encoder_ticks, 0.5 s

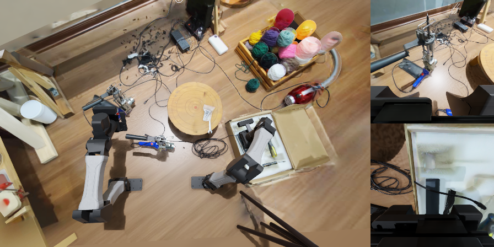R joints -41 108 89 -76 3 -57, 199 -486 111, -11 2 -99, 28 -96 -5, 28. L joints 0 72 70 -41 0 -1, 334 250 230, 74 0 -67, 1 -100 1, 73. Camera 107 -33 1079, 25 -8 -97, -2 -100 8
1581,3273,3055,1179,2085,1396,28,2048,2862,2850,1579,2046,2039,73

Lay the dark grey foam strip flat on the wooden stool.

1508,3170,3095,1102,2120,1348,0,2048,2862,2850,1579,2046,2039,73
